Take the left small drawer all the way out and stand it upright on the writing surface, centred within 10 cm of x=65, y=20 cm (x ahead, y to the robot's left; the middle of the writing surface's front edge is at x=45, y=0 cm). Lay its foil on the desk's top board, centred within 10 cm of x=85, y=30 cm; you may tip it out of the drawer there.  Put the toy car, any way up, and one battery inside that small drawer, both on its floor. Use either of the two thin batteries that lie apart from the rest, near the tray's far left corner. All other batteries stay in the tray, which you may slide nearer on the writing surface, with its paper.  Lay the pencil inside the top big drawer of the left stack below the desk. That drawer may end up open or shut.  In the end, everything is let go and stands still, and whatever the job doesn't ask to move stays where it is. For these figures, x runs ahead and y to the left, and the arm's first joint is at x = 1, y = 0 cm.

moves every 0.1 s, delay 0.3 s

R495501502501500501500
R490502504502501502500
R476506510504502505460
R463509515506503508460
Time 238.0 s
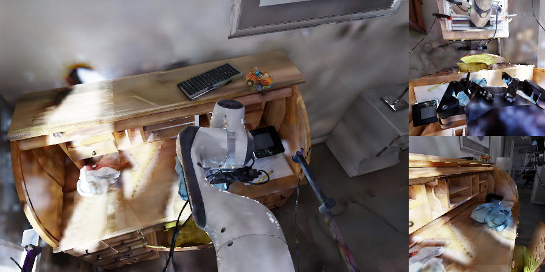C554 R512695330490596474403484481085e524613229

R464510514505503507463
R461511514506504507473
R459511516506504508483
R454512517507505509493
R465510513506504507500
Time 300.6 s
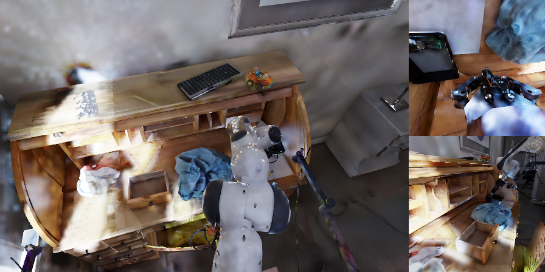C554 R546759427470583547406482470009e531649300

R473486474493501502491
R471486473493501503491
R469486472492501503491
R464486470491500503491
R471487475493500503491
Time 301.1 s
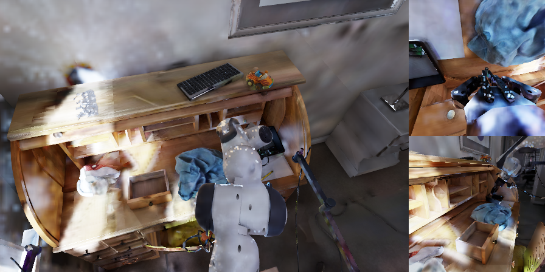C554 R534757419467585542407478471009e526643296

R469487476493501503491
R468487475493501503491
R462487473492501503491
R470488478494500502491
R468487478494500502491
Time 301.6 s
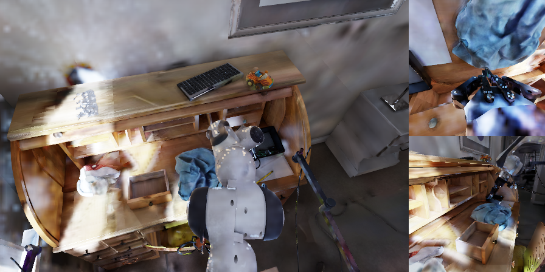C554 R523755413464586537408473471009e523638293

R466488478494501503491
R462488476494501503491
R470489481495501502491
R468489481495501502491
R466489482495501502491
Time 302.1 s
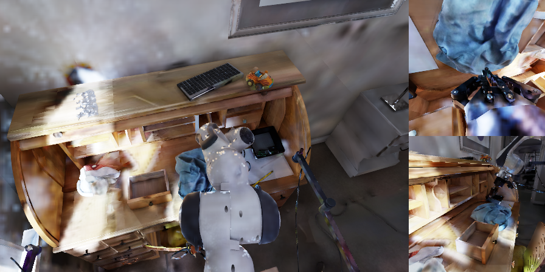C554 R509754405460586531409468472009e519634289

R461490481495501502491
R470490485496501501491
R468491486497502501491
R467491486497502501491
R462492486497503501491
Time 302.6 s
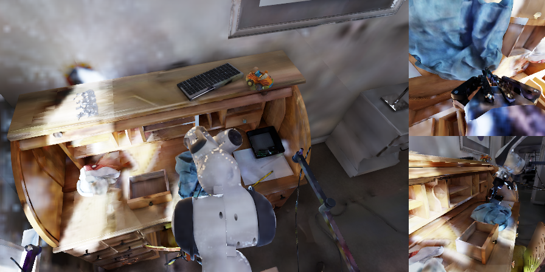C554 R494753399457586526411464473009e515632286

R471492490498503501491
R469492490499503501491
R466493490499503501491
R461493489499504501491
R469492492499504501491
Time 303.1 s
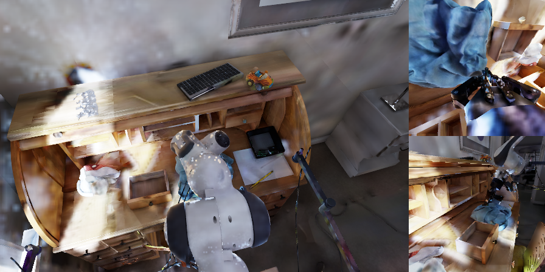C554 R481754393454586522412461473009e512630284

R466492492499504501491
R465492492499503501491
R460492491499503502491
R469492494499504501491
R467493493499504502491
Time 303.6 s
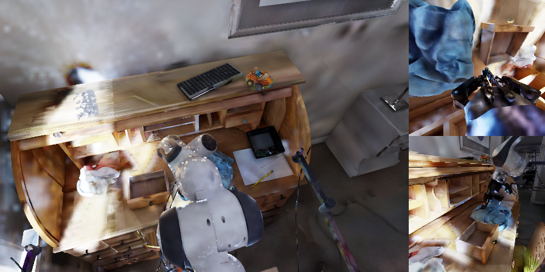C554 R467754389453586521413459473009e508630282

R465494493499504502491
R459494491498504502491
R468494495499504501491
R466497495499503501491
R464499495499503501491
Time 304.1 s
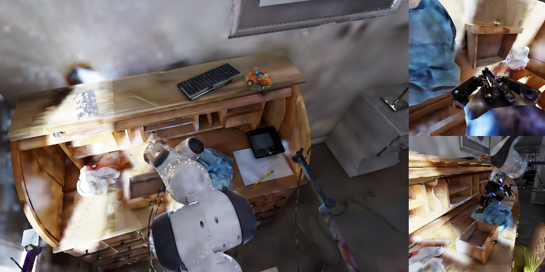C554 R454754384451585519414456473009e505630282

R464501495499504502491
R461507495499504502491
R460512495499504502491
R464520496499504501491
R469524499499504501491
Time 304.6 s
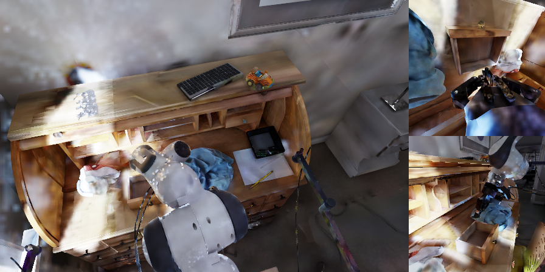C554 R440755379450585517415455474009e501630281

R475528502499504501491
R479531506500503501491
R481532508501503501491
R482532508
R482530509
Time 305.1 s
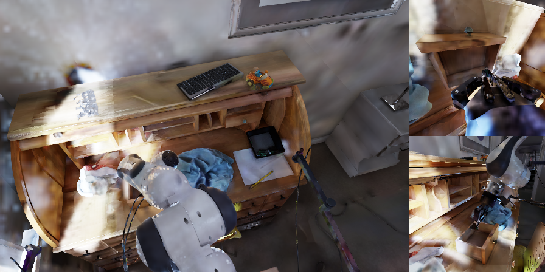C554 R430762373449585516415454475009e497633283

R483526509
R487517512
R488513513502502502491
R490510514502502502491
R490509514502502502491
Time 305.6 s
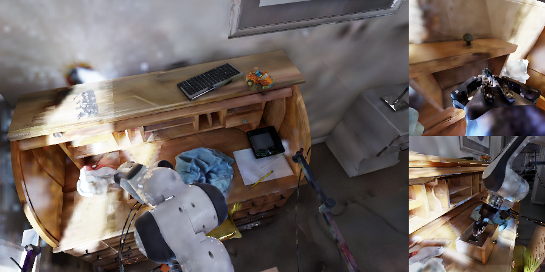C554 R425776369450585516414454477009e493641290

R492506514
R492505514
R492505513
R492505513
R492505513
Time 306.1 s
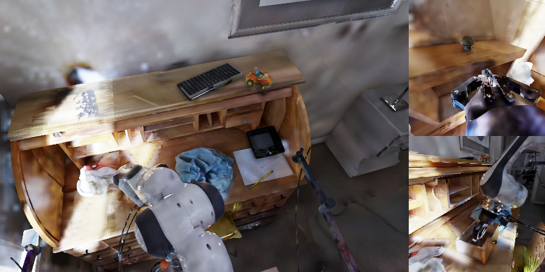C554 R423780368450585516414454476009e492644292

R493504513
R493504513
R494501514
R495499514
R496499514
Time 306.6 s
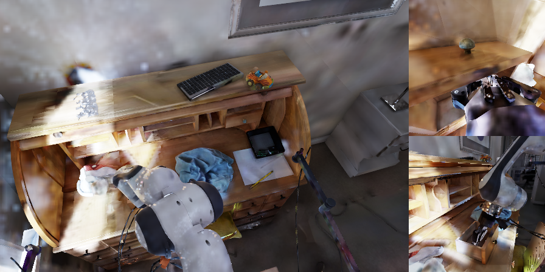C554 R422784368450585516414454476009e491647294

R496499513
R496499513
R496499513
R496499513
R496499513
R497499512
R498499509
R498499505
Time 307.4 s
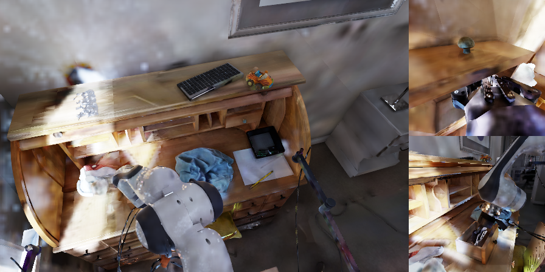C554 R421784369450585517414454477009e491647295

R499499501
hold
R500499498
R500499498
R500499498
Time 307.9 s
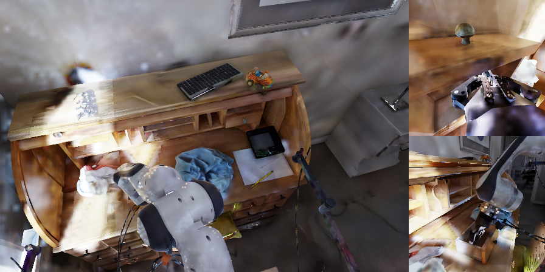C554 R421784372449584518415453477009e492649296

R500499498
R500499497
R500499497
R501499498
R501499498
R501499498
R501499498
R501499498
R501499498
R501499498500499500514
R501499498500499500508
R501499498500499500508
R502500498
R503500498
R503500498
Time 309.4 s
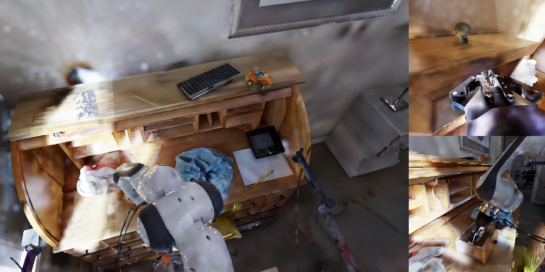C554 R420784372449584518415453477017e492649296

R503500498
R503500498
R503500498
R503500498
R504497497
R505493497
R510482496
R514471495
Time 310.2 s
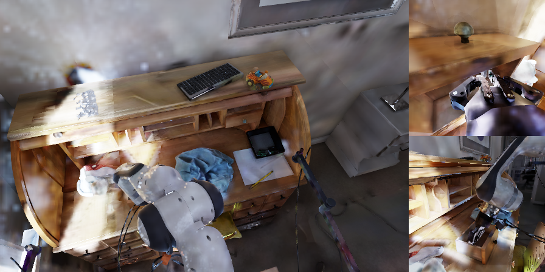C554 R420784372449584519415453477017e492649296

R520458494
R524448492
R530442492499499500500
R535440491500499499500
R543439493502498498500
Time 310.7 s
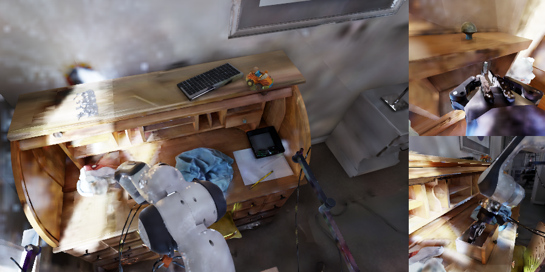C554 R423780373449584520414454476017e493646294

R548440494503497497500
R552440496505496497540
R555440498506495496540
R555440498507494496540
R555440499508494496540
